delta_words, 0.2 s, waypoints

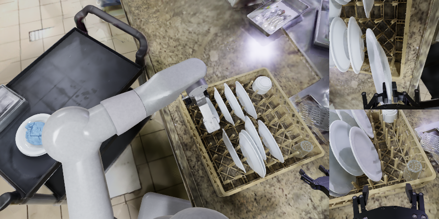R 544 810 121, -16 58 80, 98 1 19, 71. L 130 748 377, 22 96 20, -88 28 -37, 9. Camera 1026, 0 91 42, 100 0 0

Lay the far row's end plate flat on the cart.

L left 41 down 1 away 42 tipaway 1 ccw 8 tipright 5 close 9
